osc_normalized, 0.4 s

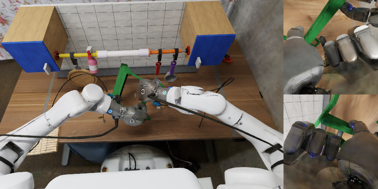R 447 -61 189, 53 -17 -83, -50 -85 -15, 17, tips -42 -152 238, -40 -177 238, -19 -147 138, 2 -149 134, 22 -156 126. L 407 -26 128, 77 -39 -51, -50 -86 -12, 42, tips -75 142 227, -75 196 228, -35 155 128, -17 158 123, 1 165 116. Camera 19 -17 903, 52 -2 -85, -5 -100 0

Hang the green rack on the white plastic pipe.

[0.000, 0.000, 0.000, 0.000, 0.000, 0.000, 1.00, 0.000, 0.000, 0.000, 0.000, 0.000, 0.000, 0.000, 0.000, 0.000, 0.000, 0.000, 0.000, 0.000, 0.000, 0.000, 0.044, -0.023, -0.033, -0.001, -0.001, 0.001, 0.11, 0.000, 0.000, 0.000, 0.000, 0.000, 0.000, 0.000, 0.000, 0.000, 0.000, 0.000, 0.000, 0.000, 0.000, 0.000]
